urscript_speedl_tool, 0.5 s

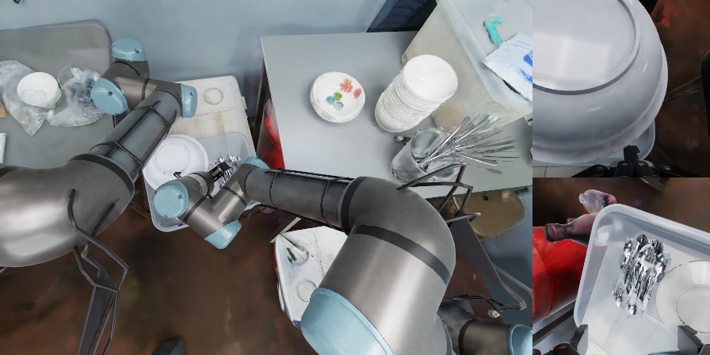R -71 842 299, 21 85 48, -72 47 -51, 88. L -282 847 424, -4 95 -29, -94 -14 -32, 0. Camera 701, 11 93 34, 99 -11 0

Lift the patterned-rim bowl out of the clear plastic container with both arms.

speedl(in_tool([-0.016, -0.030, -0.037, -0.01, -0.05, -0.02]), a=5) # right
rq_move(1) # right
speedl(in_tool([0.013, 0.007, -0.048, 0.03, 0.03, -0.02]), a=5) # left
rq_move(255) # left
